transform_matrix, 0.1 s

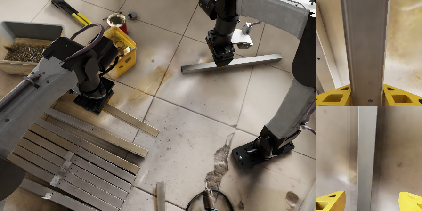R 336 -377 85, -3 -12 -99, -99 14 2, 50. L 295 42 86, -1 -1 -100, 65 -76 0, 23. Camera 0 -12 683, 36 -17 -92, -36 -93 3
right matrix: -0.139 -0.990 -0.032 0.336 -0.983 0.142 -0.115 -0.377 0.119 0.016 -0.993 0.085; gripper: 0.050
left matrix: 0.758 0.652 -0.008 0.295 0.652 -0.758 -0.006 0.042 -0.010 -0.001 -1.000 0.086; gripper: 0.023

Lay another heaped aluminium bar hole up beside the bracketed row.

right matrix: -0.185 -0.982 -0.045 0.343 -0.968 0.190 -0.165 -0.387 0.170 0.013 -0.985 0.087
left matrix: 0.736 0.677 -0.012 0.300 0.677 -0.736 0.009 0.048 -0.003 -0.015 -1.000 0.084; gripper: 0.000
